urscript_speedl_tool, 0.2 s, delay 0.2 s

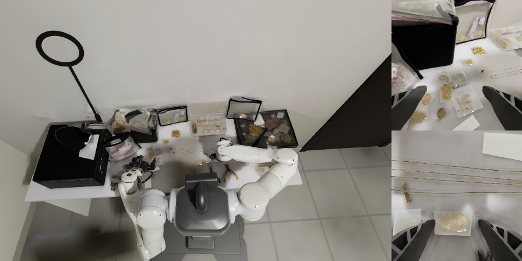R 131 1306 550, -4 97 25, 99 0 15, 64. L -314 1196 509, 17 58 80, 98 -1 -20, 82. Camera 1326, -2 86 51, 100 2 0

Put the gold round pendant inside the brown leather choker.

speedl(in_tool([0.013, 0.074, -0.162, 0.02, -0.44, 0.00]), a=5) # right
rq_move(6) # right
speedl(in_tool([0.000, 0.000, 0.000, 0.00, 0.00, 0.00]), a=5) # left
rq_move(0) # left
